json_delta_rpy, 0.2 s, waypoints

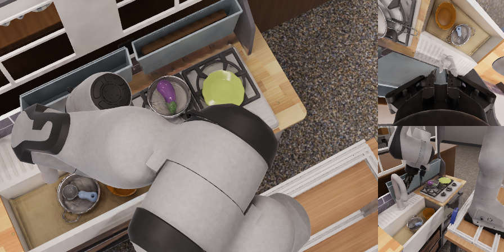R 420 149 116, 31 23 -92, -48 88 6, 24. Camera -61 124 1433, 26 -13 -96, -46 -89 0

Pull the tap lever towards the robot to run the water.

{"arm": {"position": {"x": 6.8, "y": 8.8, "z": -17.9}, "rotation": {"roll": -0.2, "pitch": -0.4, "yaw": 1.4}, "grip": 0.29}}
